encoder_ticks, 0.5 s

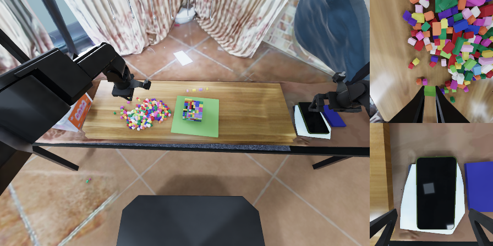R joints -34 40 13 -39 -36 22 61, 599 -529 67, 26 1 -97, -1 -100 -1, 100. L joints 56 -20 -57 35 -10 -70 -24, 656 263 59, 6 1 -100, -100 3 -6, 15. Torso joints 172. Base. Camera 217 25 612, 50 0 -87, 1 -100 0
1664,2498,2194,1601,1636,2303,2743,100,2689,1816,1399,2444,1939,1255,1774,15,172,0,0,2048

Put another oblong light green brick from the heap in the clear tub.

1664,2498,2194,1601,1636,2303,2743,100,2684,1813,1422,2453,1976,1255,1729,10,172,0,0,2048
